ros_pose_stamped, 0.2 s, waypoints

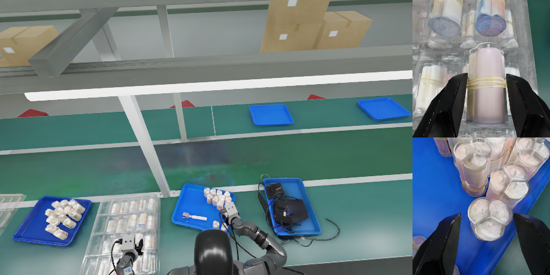R 303 -92 64, 67 24 -70, 34 -94 0, 46. L 183 364 116, 76 1 -65, 2 -100 1, 35. Camera -73 20 1116, 67 -2 -74, -6 -100 -3
right_pose: {position: {x: 0.3031, y: -0.0918, z: 0.0636}, orientation: {x: -0.909, y: -0.158, z: -0.380, w: 0.067}}
right_gripper: {position: 0.0461}
left_pose: {position: {x: 0.1830, y: 0.3640, z: 0.1164}, orientation: {x: 0.908, y: 0.013, z: 0.418, w: 0.001}}
left_gripper: {position: 0.0353}

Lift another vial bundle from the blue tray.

right_pose: {position: {x: 0.3029, y: -0.0914, z: 0.0558}, orientation: {x: -0.908, y: -0.163, z: -0.379, w: 0.070}}
right_gripper: {position: 0.0200}
left_pose: {position: {x: 0.1829, y: 0.3633, z: 0.1061}, orientation: {x: 0.908, y: 0.010, z: 0.418, w: 0.004}}
left_gripper: {position: 0.0473}
